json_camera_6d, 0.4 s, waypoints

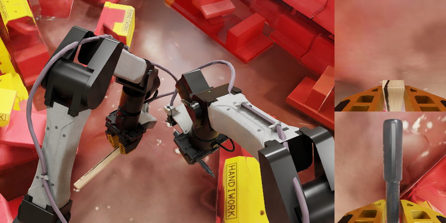R 63 96 891, -10 46 88, 82 -47 34, 12. L -123 94 1017, -24 76 60, 75 54 -38, 18. Camera 945, 0 -58 -82
{"right": {"position": [0.063, 0.096, 0.891], "rotation": [-0.567, -0.756, 0.326, 0.817, -0.466, 0.339], "gripper": 0.012}, "left": {"position": [-0.123, 0.094, 1.017], "rotation": [0.616, -0.355, 0.703, 0.749, 0.539, -0.385], "gripper": 0.018}}

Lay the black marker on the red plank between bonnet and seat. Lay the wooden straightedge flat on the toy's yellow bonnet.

{"right": {"position": [0.156, 0.032, 0.923], "rotation": [-0.906, -0.423, 0.031, 0.370, -0.752, 0.546], "gripper": 0.000}, "left": {"position": [-0.092, 0.066, 0.990], "rotation": [0.607, -0.431, 0.668, 0.771, 0.523, -0.363], "gripper": 0.003}}
